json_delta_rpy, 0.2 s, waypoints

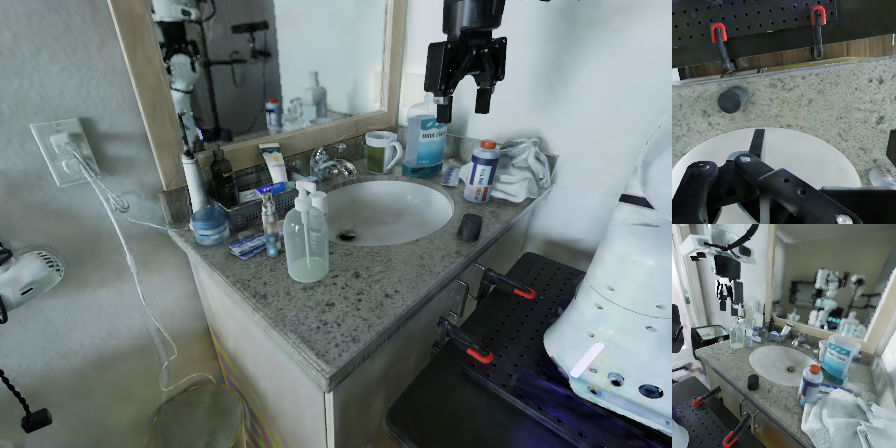R 268 38 266, -10 -1 -99, 18 98 -2, 88. Camera 49 535 379, 61 -61 -50, -71 -70 -1

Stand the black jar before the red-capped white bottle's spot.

{"arm": {"position": {"x": -0.1, "y": -7.1, "z": -10.0}, "grip": 0.76}}
